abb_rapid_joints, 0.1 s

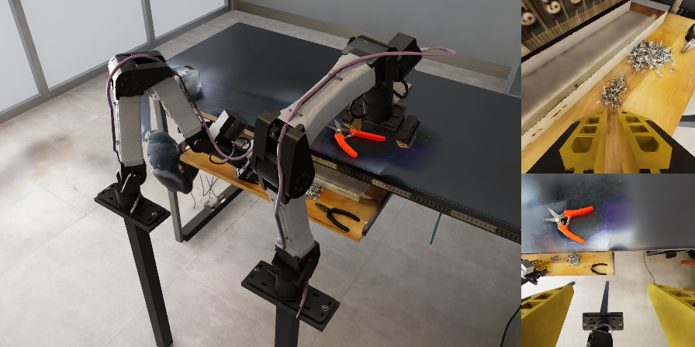R joints -13 77 96 -84 -6 -12, 272 -297 293, 43 0 -90, 0 -100 0, 94. L joints -32 97 29 29 11 9, 303 21 18, 53 -56 -63, -73 -69 0, 12. Camera -572 -565 872, 64 44 -63, 57 -82 0
T_ROB_R: MoveAbsJ [-13.1,77.3,96.3,-83.9,-5.7,-11.9], vmax, fine, tool0;
T_ROB_R: g_MoveTo 94.4;
T_ROB_L: MoveAbsJ [-32.5,97.5,28.6,28.6,10.7,9.1], vmax, fine, tool0;
T_ROB_L: g_MoveTo 12.0;

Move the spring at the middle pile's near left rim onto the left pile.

T_ROB_L: MoveAbsJ [-32.8,99.0,29.2,29.0,10.6,8.7], vmax, fine, tool0;
T_ROB_L: g_MoveTo 11.9;
